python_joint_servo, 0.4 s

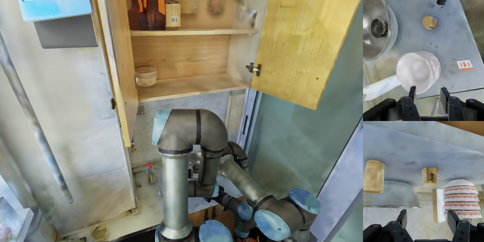R joints 93 -2 135 -294 -78 -5, 421 7 103, 90 28 -32, -30 95 -2, 66. L joints 69 -69 147 -196 -86 -86, 468 197 188, 44 -9 -89, -82 37 -45, 42. Camera -269 436 1055, 82 -31 -49, -35 -94 0
right.servo_j([1.628, -0.027, 2.353, -5.139, -1.355, -0.087])
right.gripper.move(0.066)
left.servo_j([1.207, -1.201, 2.563, -3.416, -1.503, -1.502])
left.gripper.move(0.042)

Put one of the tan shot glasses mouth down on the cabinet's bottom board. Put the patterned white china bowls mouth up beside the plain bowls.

right.servo_j([1.618, 0.000, 2.326, -5.116, -1.327, -0.097])
left.servo_j([1.214, -1.162, 2.537, -3.390, -1.533, -1.527])
